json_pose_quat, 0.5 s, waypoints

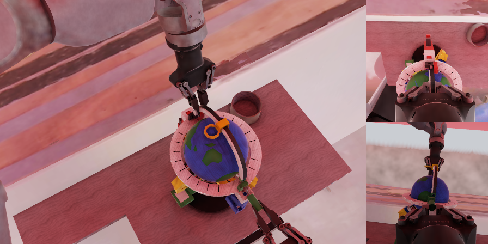R 324 -81 121, 74 67 3, 67 -74 11, 15. L 493 64 166, -28 -24 -93, 67 -74 -1, 12. Camera 99 29 882, 45 8 -89, 18 -98 0
{"right": {"position": [0.324, -0.081, 0.121], "rotation": [0.221, -0.636, -0.286, -0.681], "gripper": 0.015}, "left": {"position": [0.493, 0.064, 0.166], "rotation": [0.061, 0.917, 0.353, -0.177], "gripper": 0.012}}

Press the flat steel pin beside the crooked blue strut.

{"right": {"position": [0.324, -0.081, 0.122], "rotation": [0.223, -0.635, -0.285, -0.683], "gripper": 0.000}, "left": {"position": [0.495, 0.069, 0.156], "rotation": [0.070, 0.908, 0.353, -0.213], "gripper": 0.000}}
